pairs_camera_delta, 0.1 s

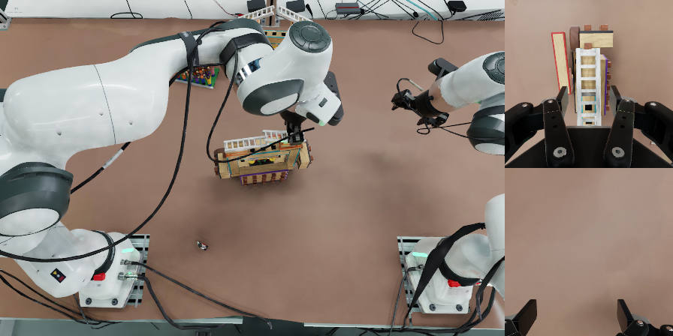R 478 -165 945, -4 8 100, 85 52 -1, 88. L 101 -99 814, 3 32 95, 12 94 -32, 51. Camera 1044, -1 -33 -95

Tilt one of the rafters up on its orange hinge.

L: position x=+1 y=-2 z=+0 rotation rx=+0.2 ry=+0.4 rz=-0.2 grip=+1
